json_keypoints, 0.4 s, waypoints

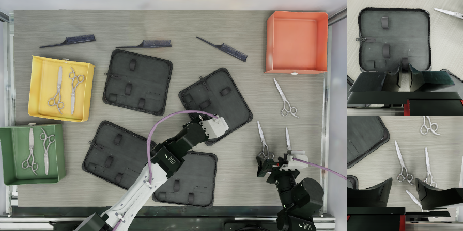R 274 -358 47, 69 0 -72, -1 -100 -1, 68. L 393 -125 24, 37 -66 -66, -86 -51 2, 18. Camera 450 -5 844, -3 -2 -100, 1 -100 2
{"right": {"points": [190.4, -357.7, 133.5, 274.1, -313.6, 47.5, 273.4, -402.0, 46.9]}, "left": {"points": [348.3, -46.3, 102.1, 376.5, -134.9, 24.0, 409.3, -115.5, 23.0]}}

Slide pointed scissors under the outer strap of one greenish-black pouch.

{"right": {"points": [190.4, -357.7, 133.5, 274.3, -313.1, 47.6, 273.5, -402.4, 47.0]}, "left": {"points": [339.0, -82.5, 101.7, 393.5, -160.0, 26.4, 416.0, -137.7, 26.4]}}
